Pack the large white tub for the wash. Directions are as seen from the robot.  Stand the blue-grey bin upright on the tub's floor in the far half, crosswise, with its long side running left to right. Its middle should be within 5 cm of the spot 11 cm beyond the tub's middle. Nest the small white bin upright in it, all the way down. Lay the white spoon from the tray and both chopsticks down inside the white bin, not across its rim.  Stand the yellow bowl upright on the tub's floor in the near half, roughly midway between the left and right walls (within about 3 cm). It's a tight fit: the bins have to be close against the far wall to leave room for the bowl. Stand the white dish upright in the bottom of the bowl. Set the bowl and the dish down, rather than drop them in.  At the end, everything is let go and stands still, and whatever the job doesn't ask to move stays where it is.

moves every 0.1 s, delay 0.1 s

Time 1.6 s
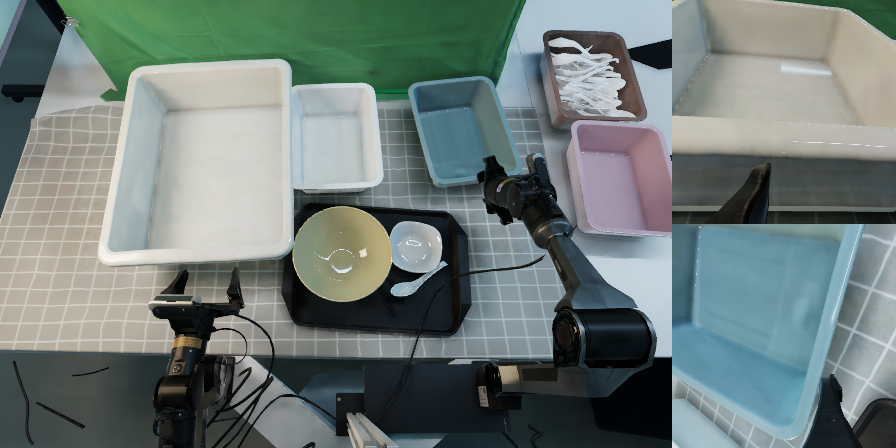C568 R585704357501585552529550418045 L439698304503524597599489499100

R504507513496511507500
R503503503498505503500
R503502501498502501500
R503501500
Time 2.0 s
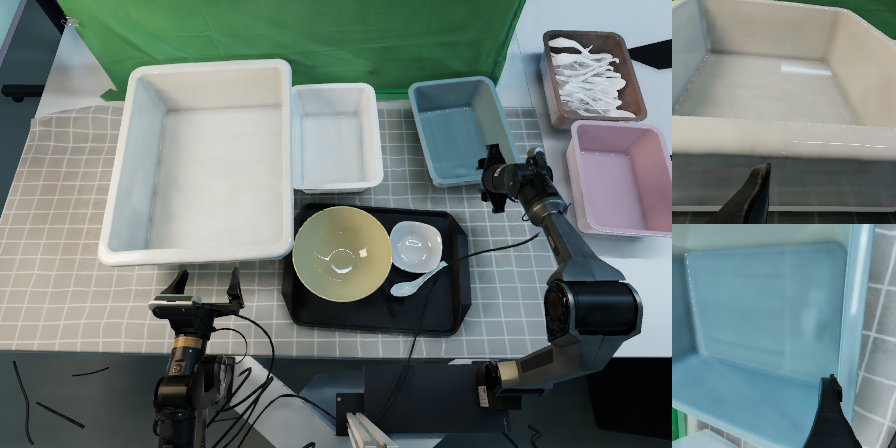C568 R586706362500587549514548413045 L439698304503524597599489499100

R502501500
R502501500
hold
hold
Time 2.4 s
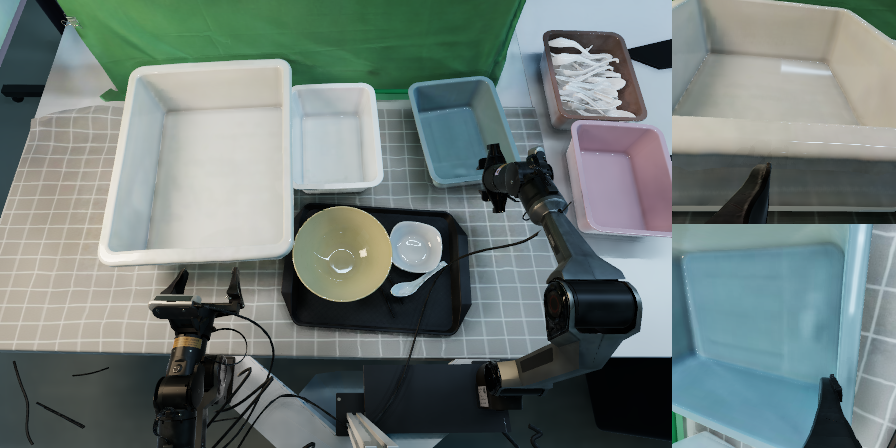C568 R586707362500588548514547413045 L439698304503524597599489499100

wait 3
R500506503
R501511506
R501522513
R501529519
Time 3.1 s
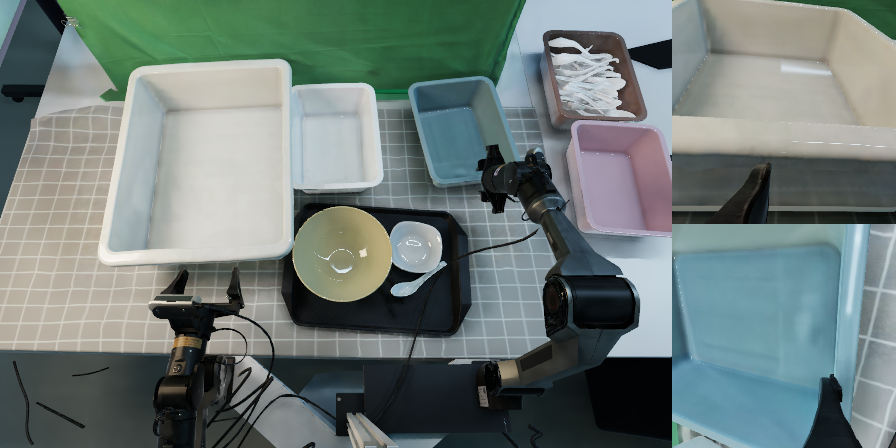C568 R587711363501589546513545412045 L439698304503524597599489499100

R501532521
R501530521
R501520516503501500500
R501512512503501500500
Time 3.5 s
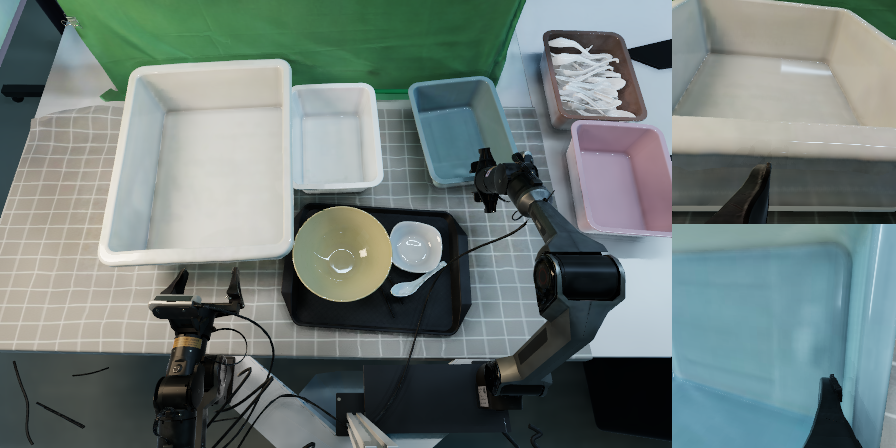C568 R587721367500589545513545412045 L439698304503524597599489499100

R501504508503500499460
R501500506503499499460
R501498504502499499470
R500499502501499499490
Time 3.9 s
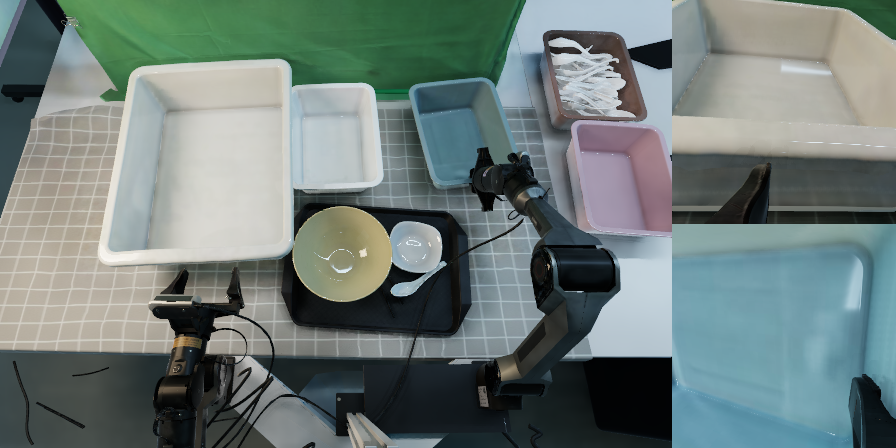C568 R587723370501588547512547412008 L439698304503524597599489499100

R500499501501499499493
R500499501501499499493
R500499501501499499493
hold
hold
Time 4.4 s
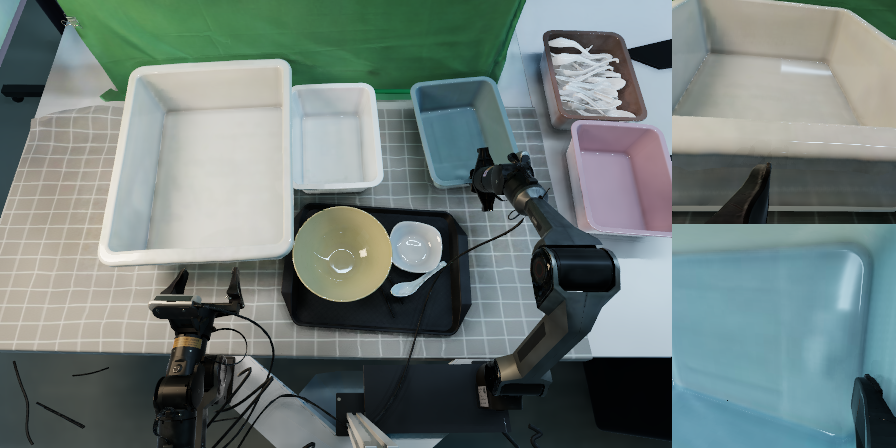C568 R587723370501588547512547412008 L439698304503524597599489499100

hold
hold
hold
hold
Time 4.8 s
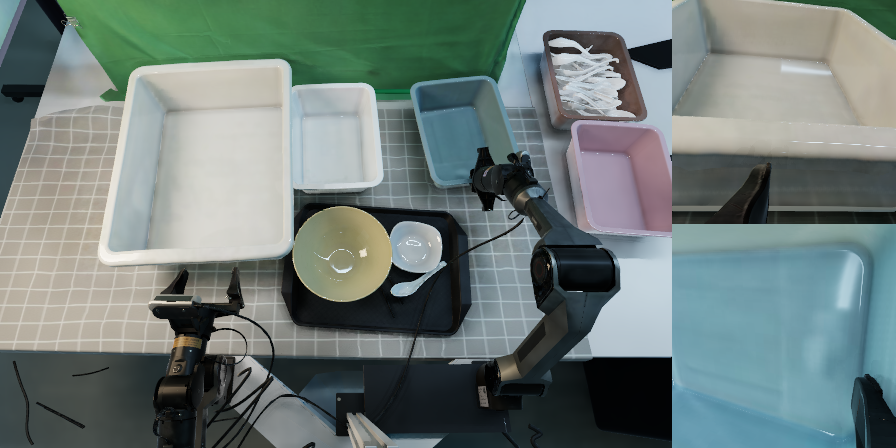C568 R587723370501588547513547413008 L439698304503524597599489499100

R499496500 L503495500496501497460
R499492500 L505490501493501493460
R499484500 L512477505486502485460
R499475500 L519468510481502477478
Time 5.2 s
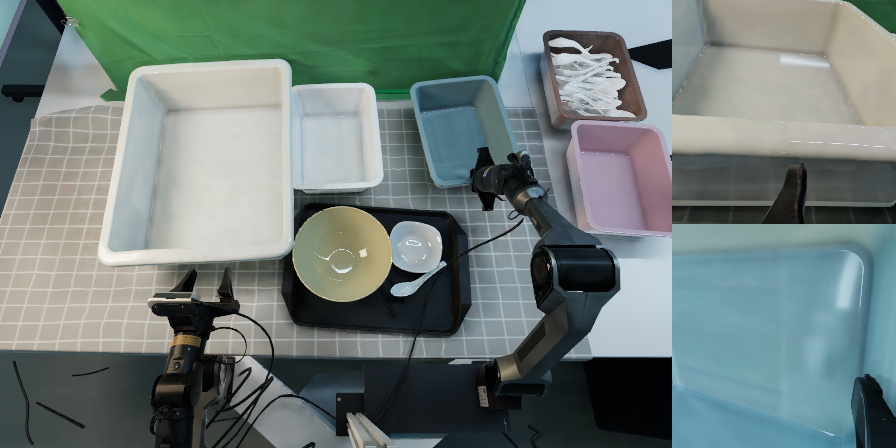C568 R587723370501588547513546412008 L440696304505531595599485500053

R497463500501500501493 L526461520477501471491
R494453502503501502493 L530460528475500468500
R480444499505505510493 L535461537474497468500
R466440494506509517493 L537461543474494469500
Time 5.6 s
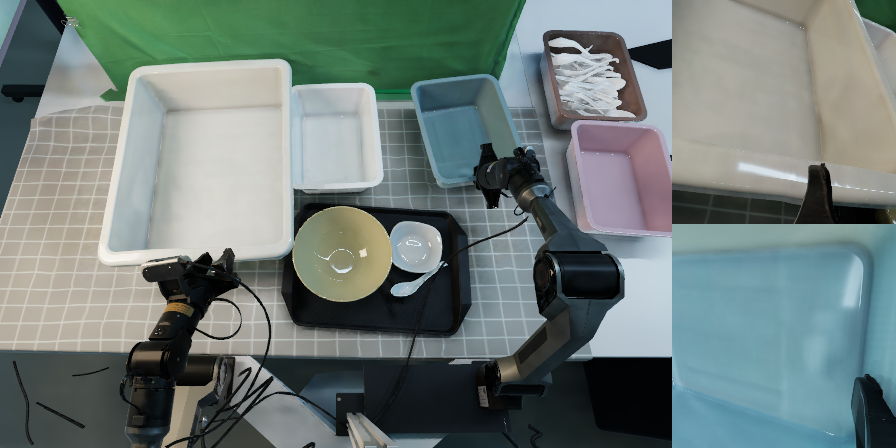C568 R587716368502589545514544411008 L448684310518550585591459505044

R446439488506510525493 L538461550474490472500
R433439486506510529493 L538461554474488475500
R426439487506502525493 L540462556476487478500
R423439488507494519493 L540464556478486481500
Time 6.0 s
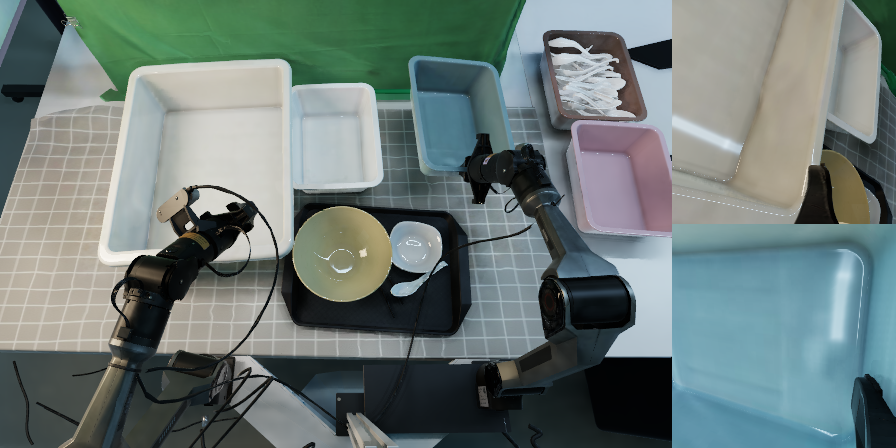C568 R568699364484586549494549413008 L462668330529567568571437532044

R422439491509485512493 L538469552481485485500
R422440493510480507493 L535474549483484488500
R424444496512473501493 L526481537488486492500
R425449497514468497493 L518488527491488494500
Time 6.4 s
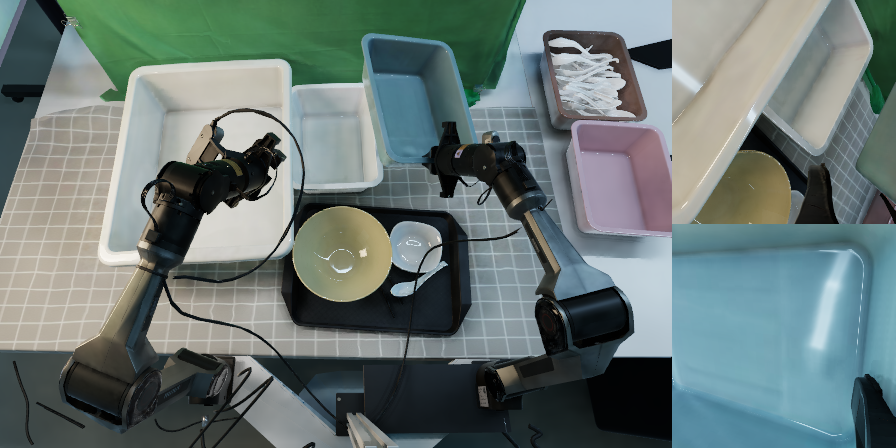C568 R544683362467580551508556418008 L475659347529576558554437556044

R437464499516461486493 L509496513495493497500
R448477499517456477493 L504498505497496499500
R466486499516461475493
R481491500514467475493
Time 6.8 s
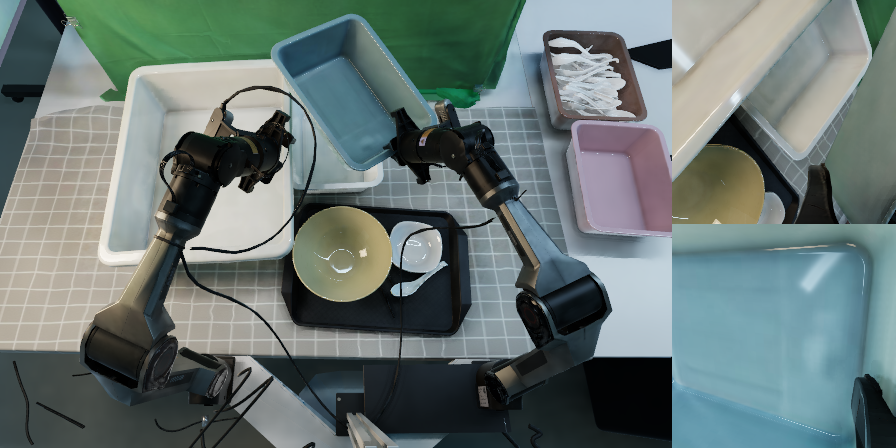C568 R527676362460579547548561437008 L477658350528578556549438562044

R491491500510480485493
R497490501506490493493
R498489501504497499493
R497488501503499501493
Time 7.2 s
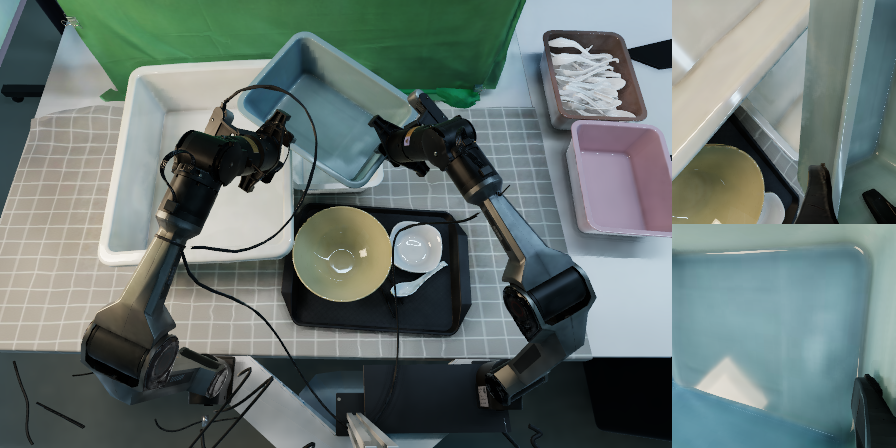C568 R524677362465582545572554456008 L477658350527578556549438562044

R496488501502500502493
R496488501502500503493
R497490500
R498494500
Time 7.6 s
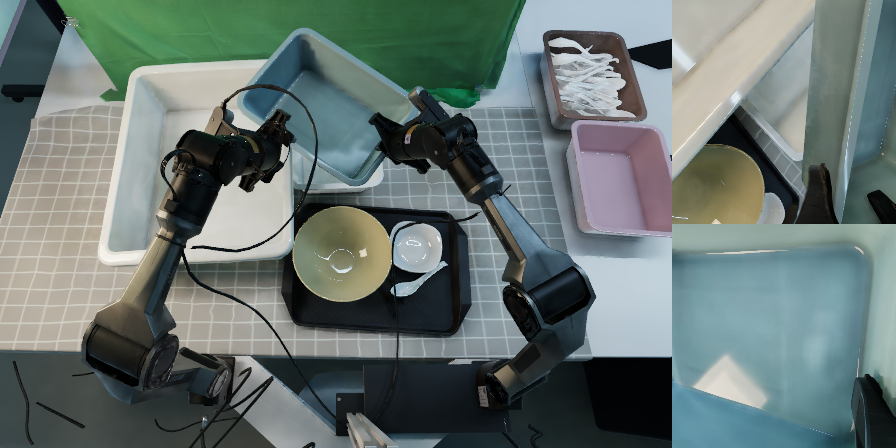C568 R524675363465582546572555458008 L477658350527578556549439562044

R498495500
R498496499
R499498499
hold
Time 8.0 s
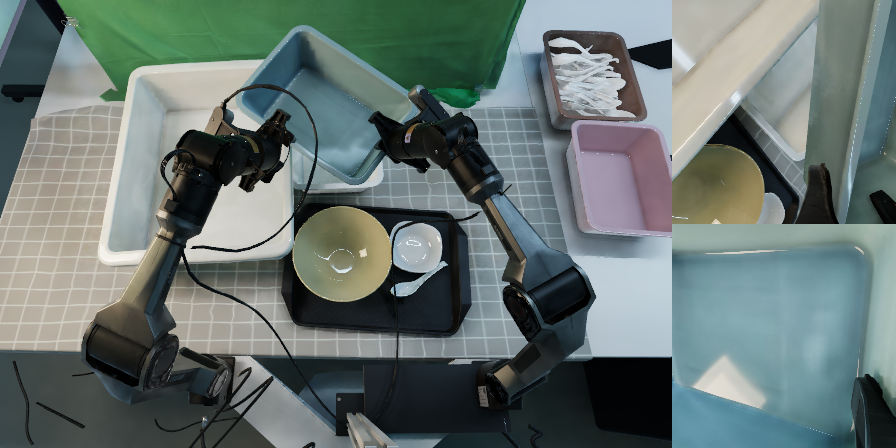C568 R524674363464581546572556458008 L477658350527578556549439562044

hold
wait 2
L502504504501500500500
L504508507
L508517515503500501500
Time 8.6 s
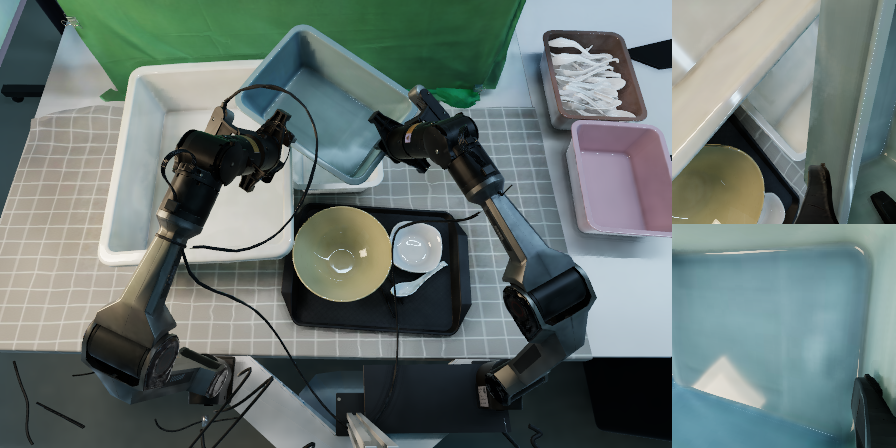C568 R523674363464581546571556458008 L478658351527578557549438562044

L512525520503499502500
L513529522503499502500
L512528522503499502500
L508520516
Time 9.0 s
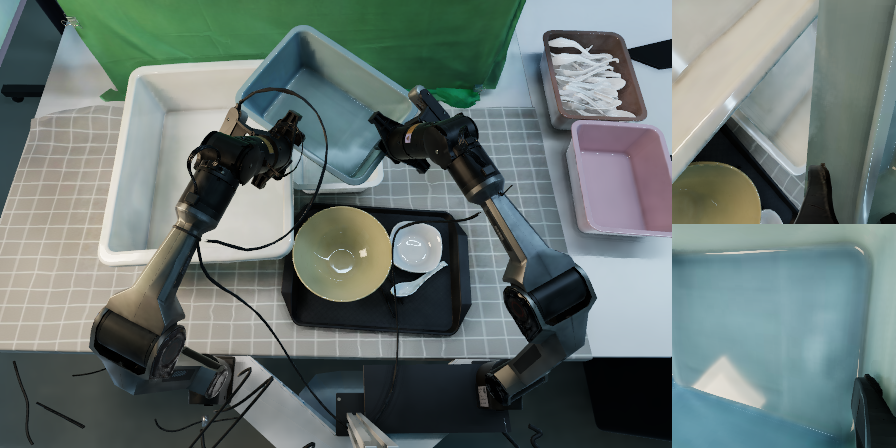C568 R523674363464581546571556458008 L481665356525577558550438561044

L505514511
L502507506501500500460
L501504503501500500460
L500503501501500500471
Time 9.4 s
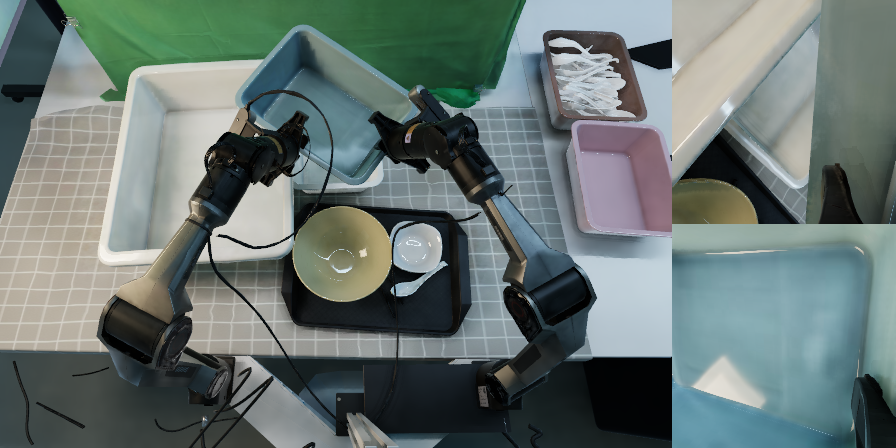C568 R523674362464581546572556458008 L483669360524576560550437560010

L499503500500500500490
L499503500500500500490
L499504500500500500490
L499504500
L499503500
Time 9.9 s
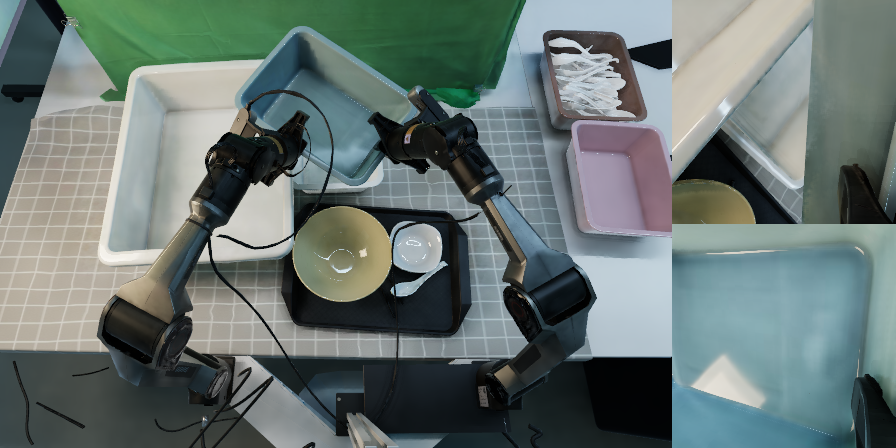C568 R523674362464581546572556458008 L483669360525576560550437559010

L499502500
L499502500
L499502500
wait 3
R500498500500500500540
R500498499500500500540
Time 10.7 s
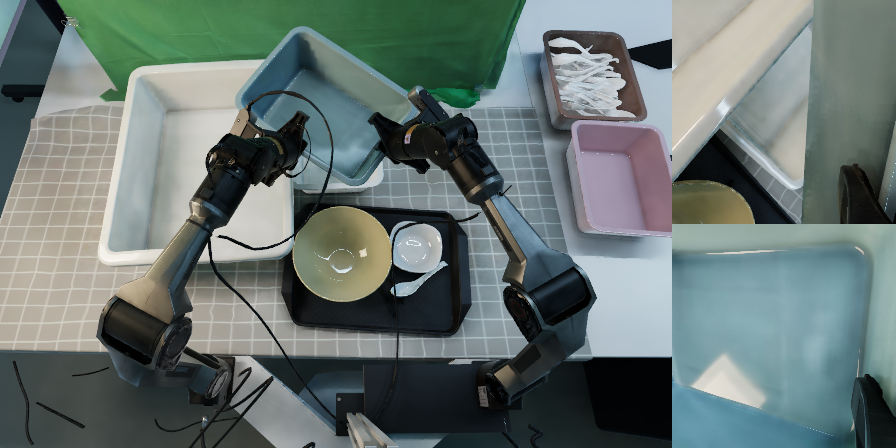C568 R523674363464581546572556458013 L483670360525576560550437559010

R501498498500500500537 L500499500
R503502496499499498517 L501492501
R509493490498499497500 L501488502503500498490
R514484484498499497500 L501487502504500498490
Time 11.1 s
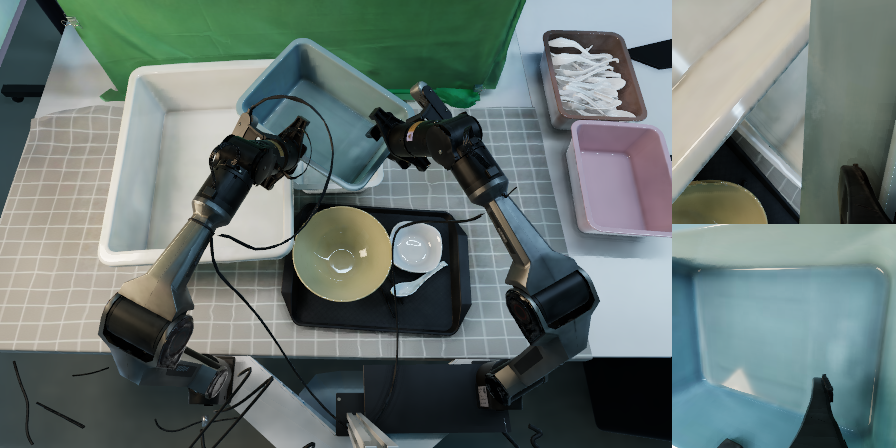C568 R523670362462579548570559459054 L483673359523578558551440561010

R519476477498499497500 L502488502503500498490
R521473475498499497500 L501490502503500499490
R518487483497498496500 L495490503501493493490
R514503491496498494500 L488491504498487489490
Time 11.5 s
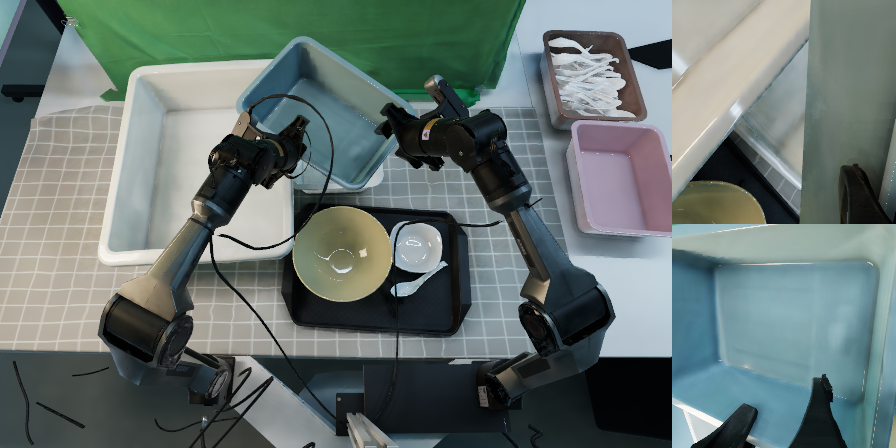C568 R526658356460577550569561461054 L483672359523578558551439561010

R510527509495493490490 L469491507494472478490
R507543522494488487490 L455491508491460470490
R506563538494483485495 L438493508491452466490
R505578546493479484500 L429497508492449467490
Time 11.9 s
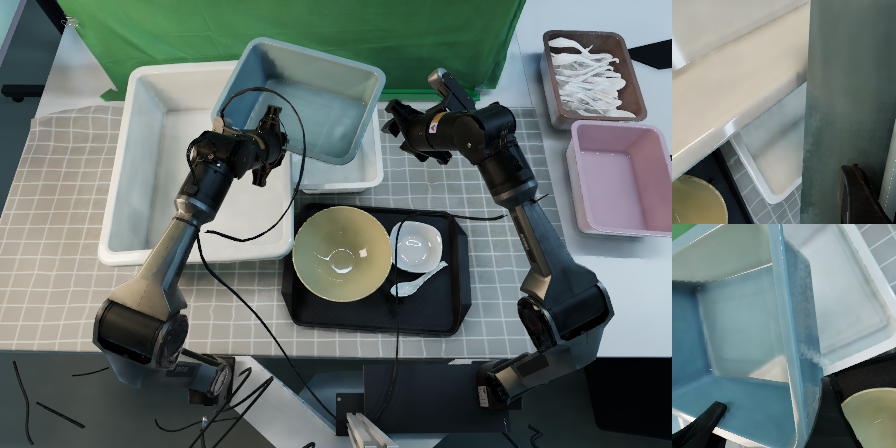C568 R528660360461578548575558467045 L472671362521577560516437576010

R505585550495477486500 L423502511497456476490
R505585551497477489500 L421504514502462485490
R505582550500478492500 L424513517506476500490
R505580549502479495500 L427522518508487511490
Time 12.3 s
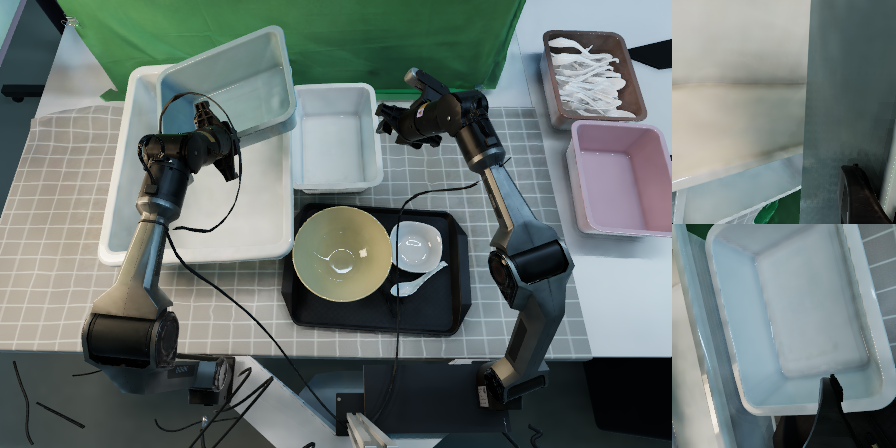C568 R529686379459584536587548487045 L443673367506576564461443572010

R504569540503482497500 L441540517503502521490
R504559531503485498500 L453556517498512528490
R503541516501490498500 L474569513490517523490
R503527507499494498500 L489574509486518517490
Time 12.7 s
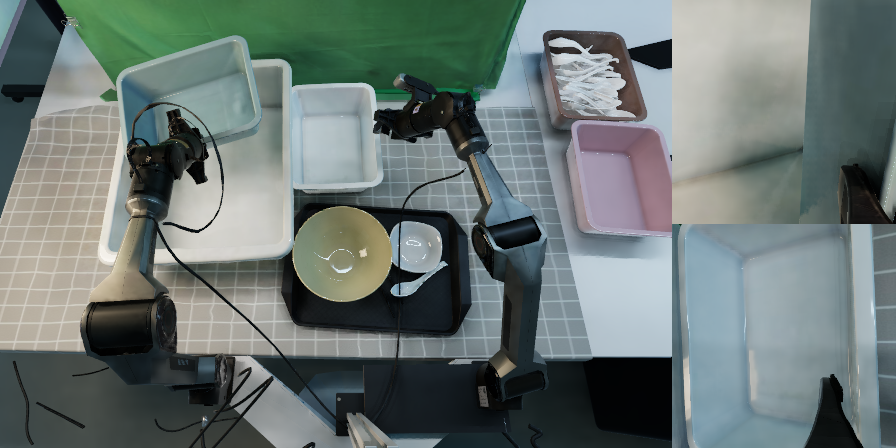C568 R529702391454582535588548504045 L426689371492577564480436574010

R504519500497497498500 L499559505487513508490
R504516498497498498500 L503544503489508502490
R505518497496498497500 L503522502494503499490
R505518497496499497500 L502508502
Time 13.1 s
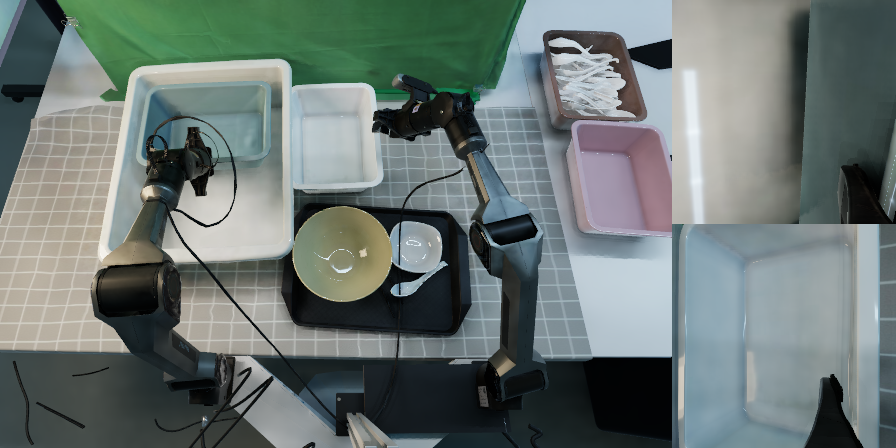C568 R529702392453581535587548506045 L427707372494585552495447585010

R505518497496499497500 L500499502
R505517496496499497500 L500496503
R505513496497499498500 L500497502
R503509496497499498500 L500498502
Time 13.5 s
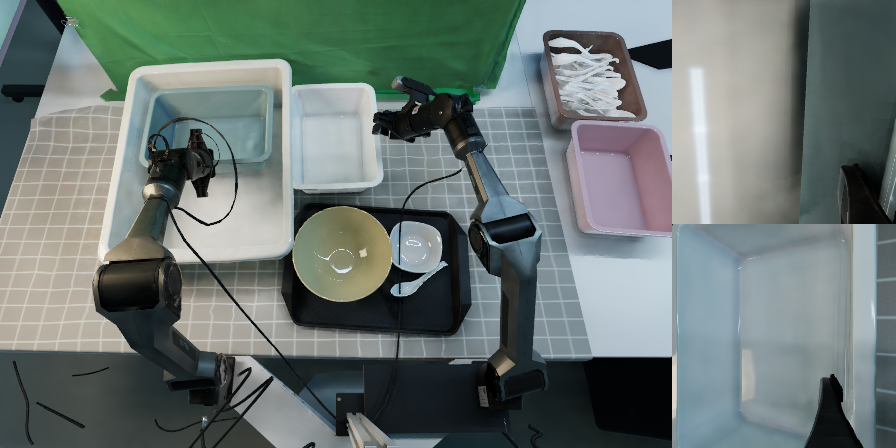C568 R529705392454582533588547506045 L427707372495585552494448585010

R502505498
hold
hold
R500496501
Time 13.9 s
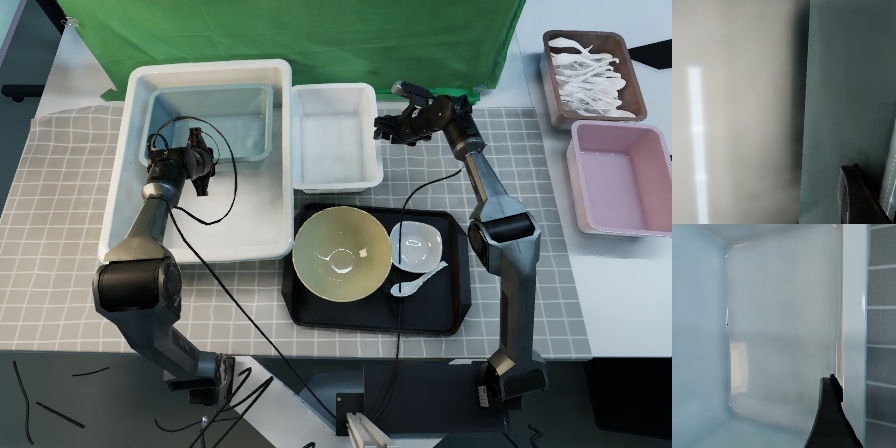C568 R530707391455584531589546506045 L427707372495585553494447585010

R499497501
R499498501
R499498501
R499499500
hold
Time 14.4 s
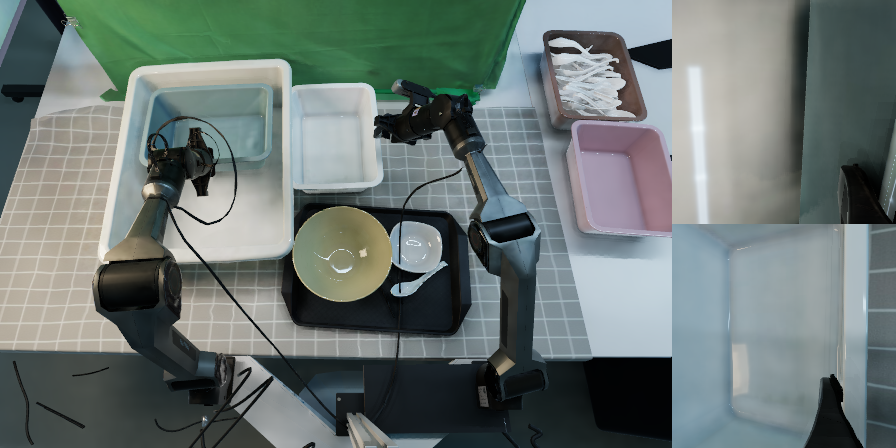C568 R530706391454583531589546506045 L427707372495585552494447585010

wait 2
R498505501 L499499505501500501490
R495509503 L499499510502499501490
R491520507 L499503516503499502490
R486529511 L499508519504499502490
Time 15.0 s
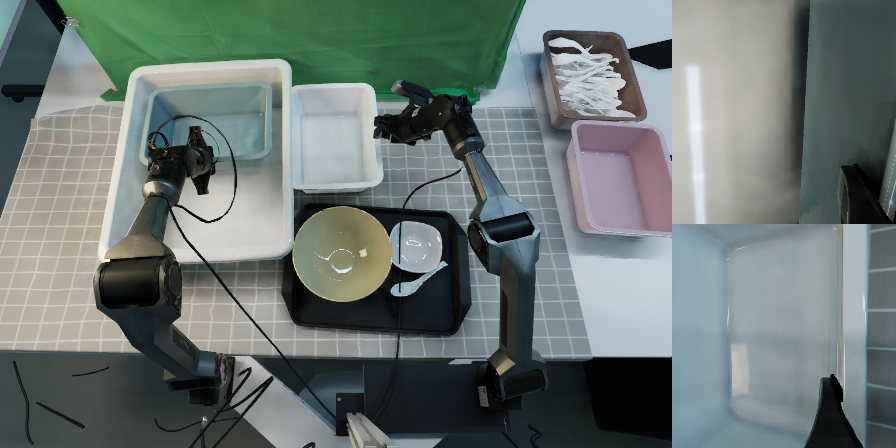C568 R530709392455584531589546505045 L427707374495585553492447584010

R484533514 L499516516504500503490
R482533514 L501522511504501503490
R485525511 L503520507503502502490
R489517509 L503519504
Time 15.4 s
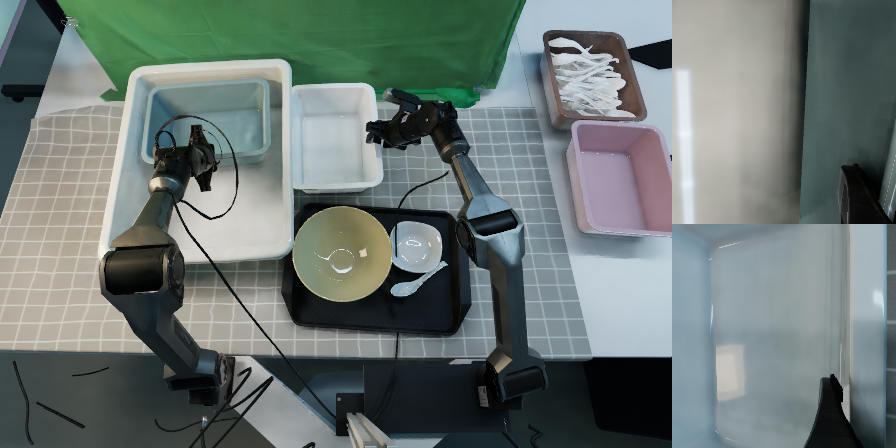C568 R525720395455584530589546504045 L425713379493583556491444582010

R493508506 L503513504
R495502504 L503508504
R497499503502501500460 L503504502501501501523
R497499503502501500460 L503501502501501501523
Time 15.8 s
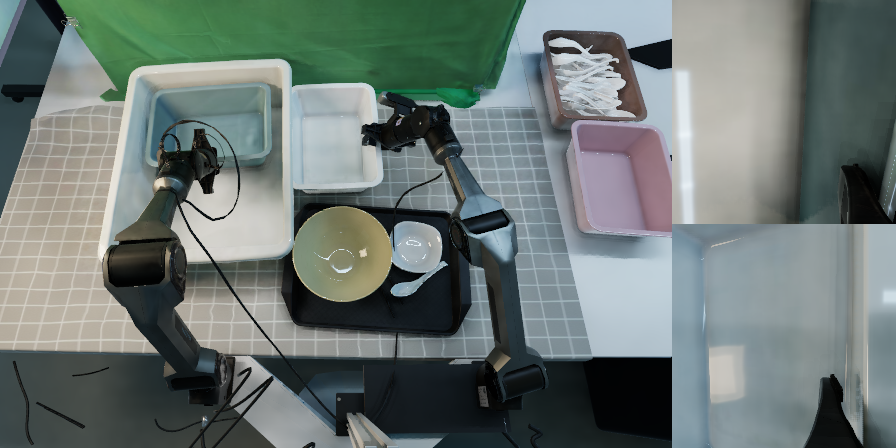C568 R524722396455584530589546504037 L425716379493583555491444582013

R497499502501501500470 L503501501501501501516
R499500501500500500490 L503503498
R501501500500500500491 L504504497498502502500
R501501500500500500491 L503505496498502501500
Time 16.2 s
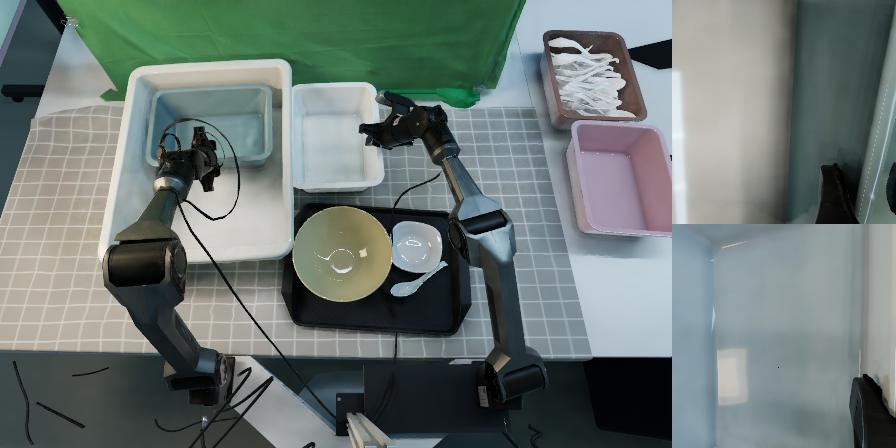C568 R523722397454583532588547505010 L426715381492581558492442581032

L502505496
L501505496
L501504497
L501503498
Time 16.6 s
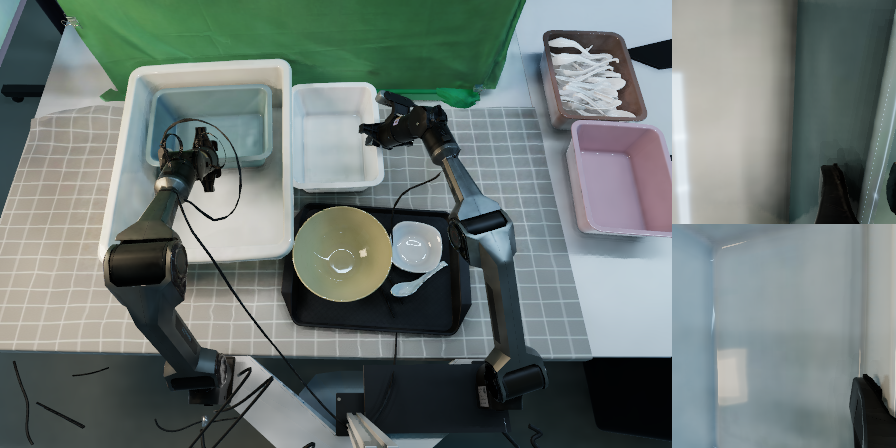C568 R523722397454583532588547505010 L426716380492582557493442581032

L500502498
L500502498
L500502498
hold
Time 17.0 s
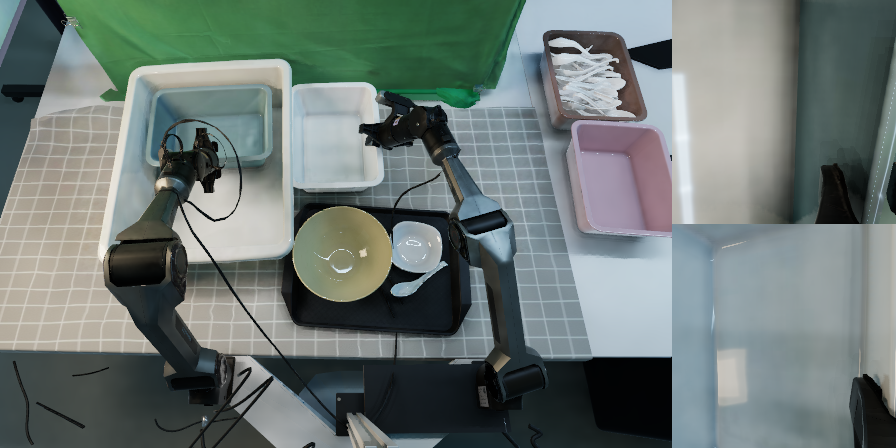C568 R523722397454583532588547505010 L426716380492582557494443582032

hold
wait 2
R505499500 L500495498
R508497500 L501491495
R515493500 L502480487
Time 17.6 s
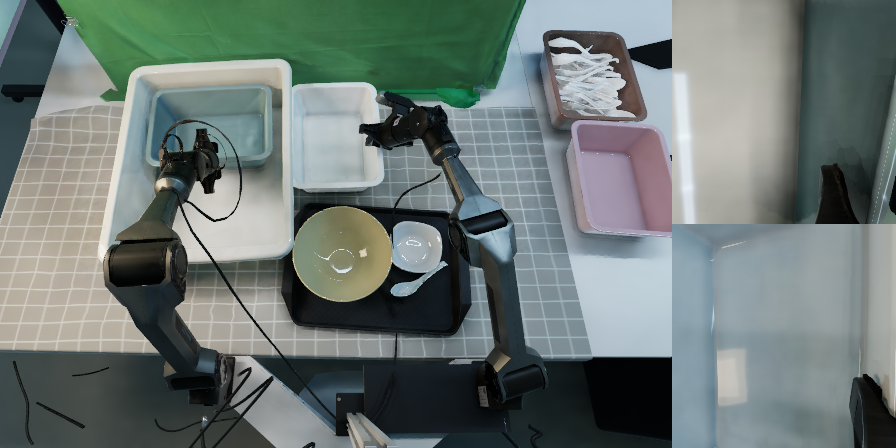C568 R523722397454583532588547505010 L426716379493582556493444582032

R521489501 L503471482
R521482501 L512462477500503499512
R519475500 L521456475499506498512
R513465497 L537452472497514498506
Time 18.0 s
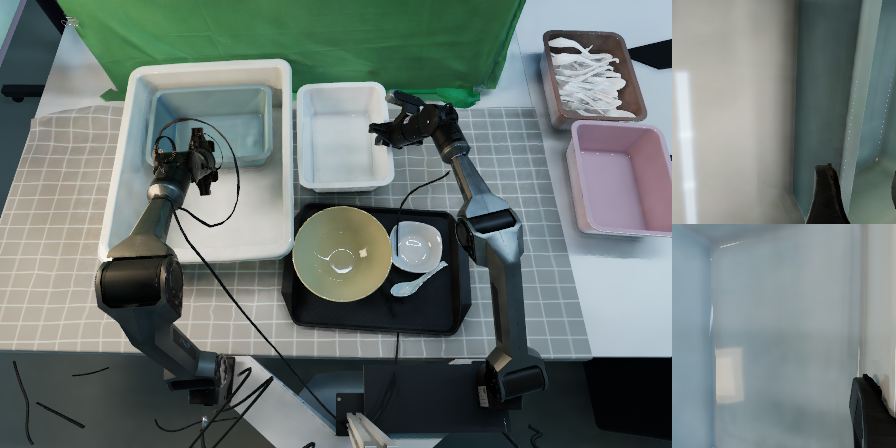C568 R531721397456584530589545504010 L429705373494583556495444582043

R508456496501501500491 L548449470496521498500
R509443487502500499491 L557446469498527498500
R510432479503501498491 L561444469500530498500
R509425464504500501491 L564446468502535499500
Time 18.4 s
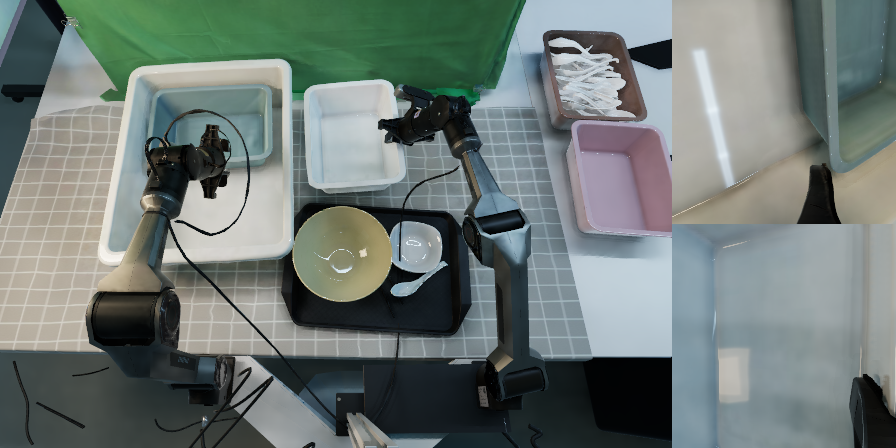C568 R535710393459587528591541506010 L445689362511585552515447584043

R506424453504499503491 L565448468504538500500
R499427447510493504491 L565453470508546504500
R491428448518486503491 L565457471513551508500
R487438458523482501491 L558466476517553512500
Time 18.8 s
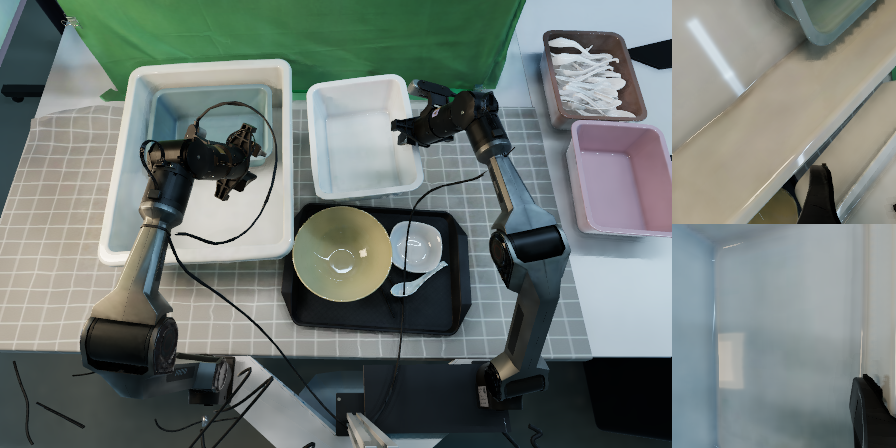C568 R539690376458586530591539514010 L467674352533583545553444563043

R486448468524480499491 L551473480519551514500
R487463482518486500491 L536482488515538512500
R489475492511492501491 L524488494511526508500
R490482498506497503491 L512493499506513504500
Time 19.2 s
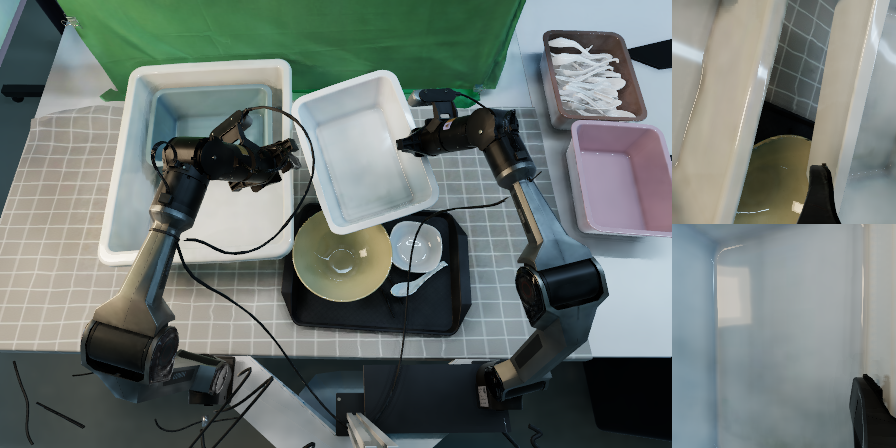C568 R537681367455581537587531538010 L480668346544580540581445521043

R491484500504500504491 L506497502503506502500
R492484501504501504491 L503498503
R492483501504501504491 L502497503
R492482501504501505491 L502497503
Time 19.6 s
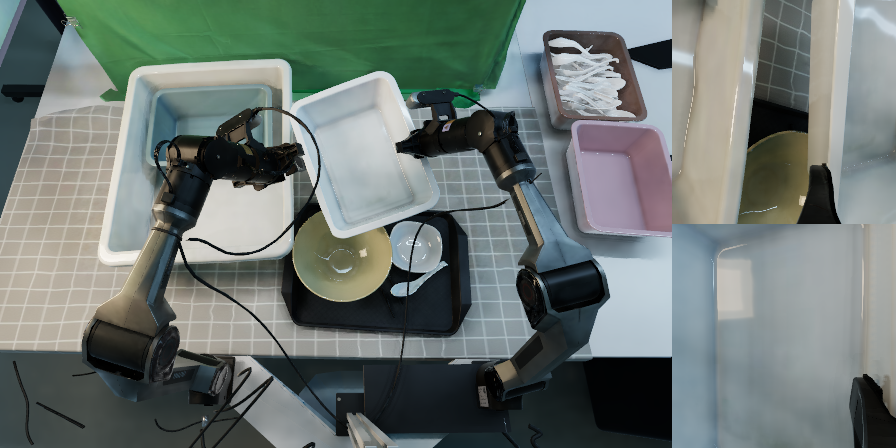C568 R537681367455581537587531538010 L481668345545580539583446516043

R493485501503501504491 L502497503
R494489501502501503491 L502498502
R496494501 L501499501
R499497501
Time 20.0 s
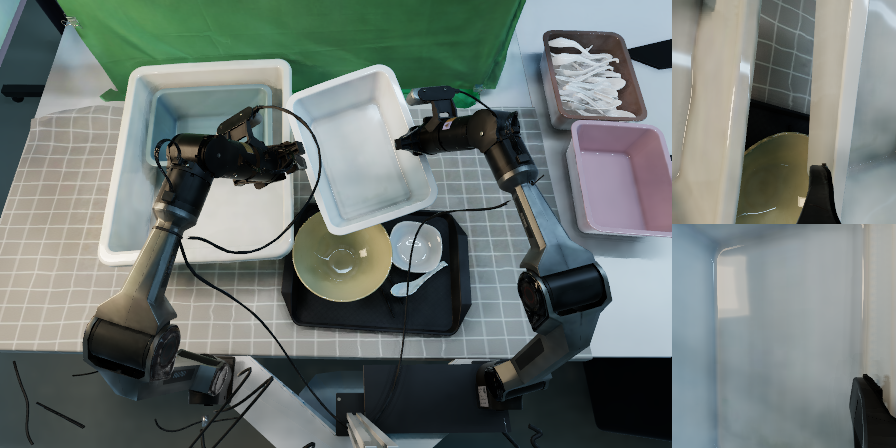C568 R535677367453579540586532539010 L481667346545580540583446515043

R500498501
hold
hold
hold
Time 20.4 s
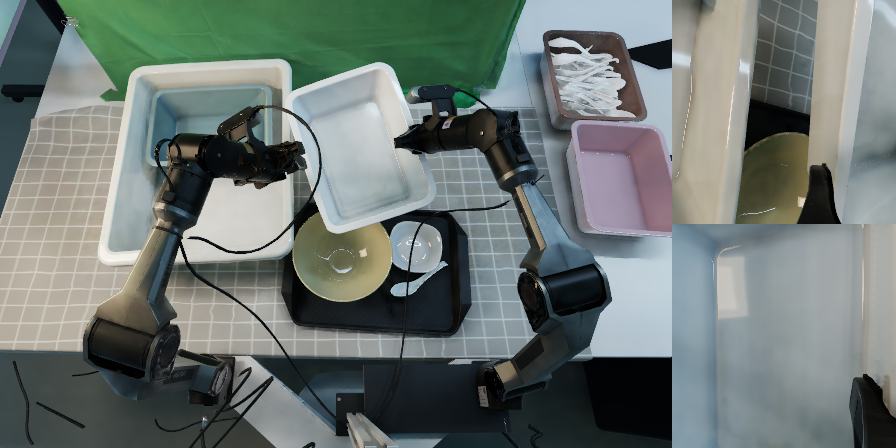C568 R535677368453578540586532539010 L481667346545580540583446515043

hold
L503504504
L505508506
L511517512501500499500
L515525517
L517531519
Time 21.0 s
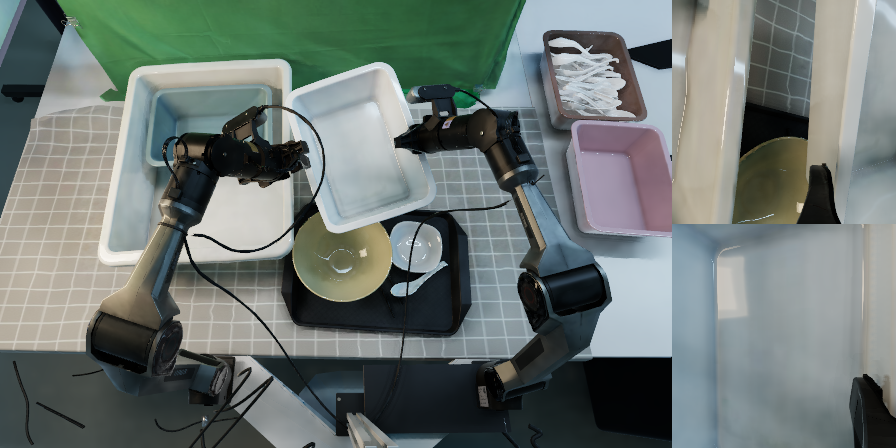C568 R535677368453578540586532539010 L484670348545580540583446514043

L517533518499500499500
L513526514
L510519510
L506512505
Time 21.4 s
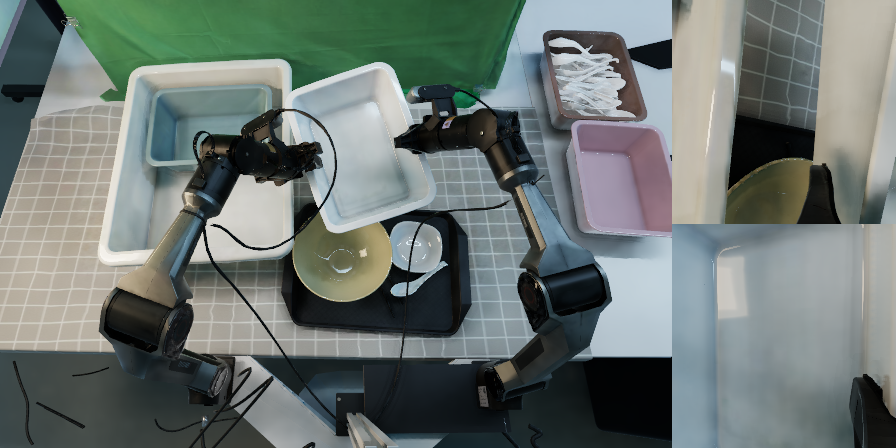C568 R535677368453578540586532539010 L489679354546580539583445514043

L503507502
L501504500500500499460
L500504499500500499460
L500504499500500499472
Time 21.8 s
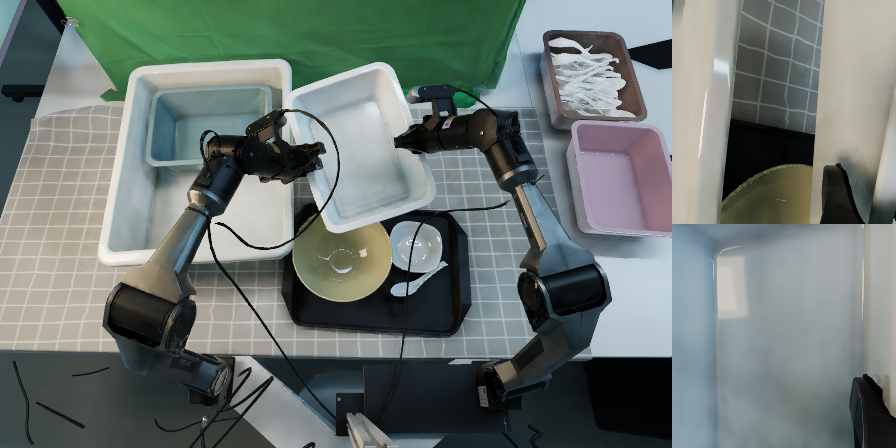C568 R535677368453578540586532539010 L490680354547579539582445514008

L498504500500499500492
L498502500500500500494
L498501500500500500494
L498501499500500501494
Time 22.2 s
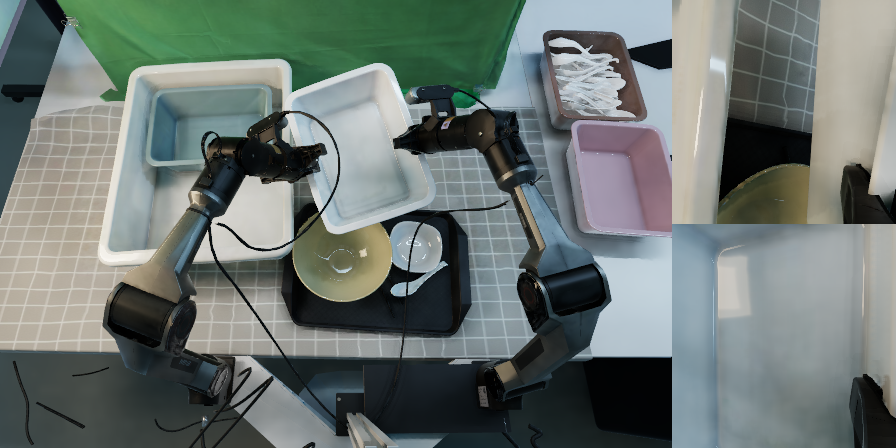C568 R535677368453579540587531539010 L491681354547579539582444514007

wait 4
R500500500500500501540
R500500500500500501540
R503500499500500500535
R506502499500499497515 L502493503
R513492493500499496500 L503492504502499497494
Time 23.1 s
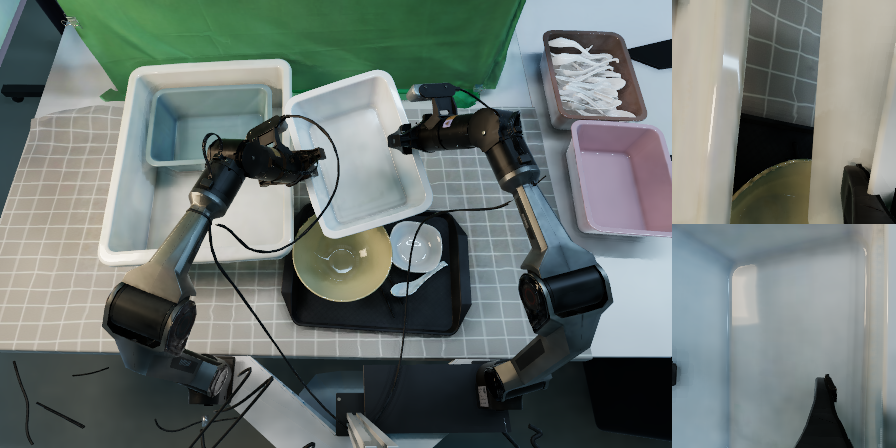C568 R534674367450577541585535538053 L490683353546581537583447514007

R519481487500499496500 L502492504502499498494
R532473475499501496500 L502492504502499498494
R543472467498504496500 L502493503502499498494
R556485458497511496500 L494490505502496499494
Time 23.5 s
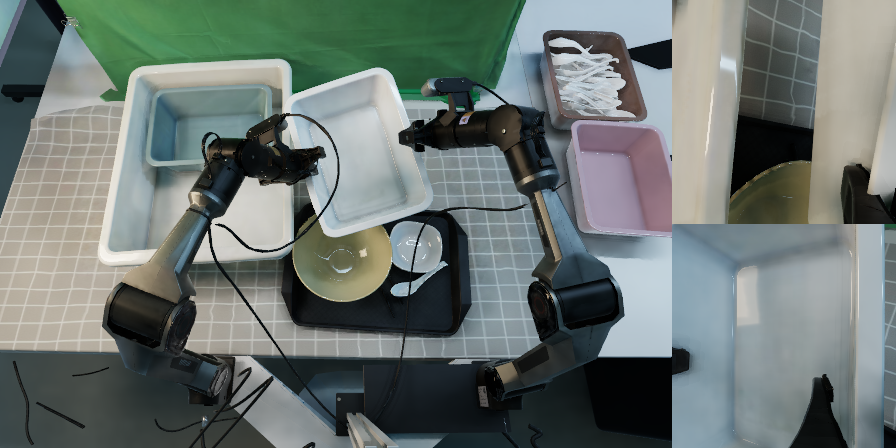C568 R542663362451575544586534538053 L490682354546580538583446513007

R563500453496516495500 L485486508503494500494
R569514451496521494500 L466477513501483498494
R572519451498523493500 L449469516500473498494
R575520452502525491500 L438469517494458491494
